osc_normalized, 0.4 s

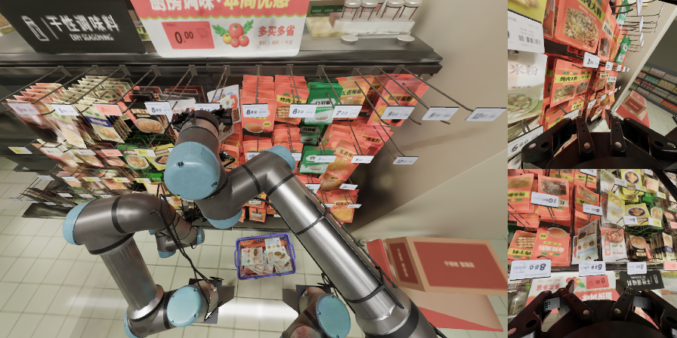R 485 169 1555, 92 23 -32, -23 97 4, 88. L 419 264 945, 46 -81 -36, -73 -58 36, 43. Camera 80 2 1854, 56 5 -83, 5 -100 -2

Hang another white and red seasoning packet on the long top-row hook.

[0.000, 0.000, 0.000, 0.000, 0.000, 0.000, -1.00, -0.088, -0.154, -0.699, 0.049, 0.260, 0.068, -0.09]
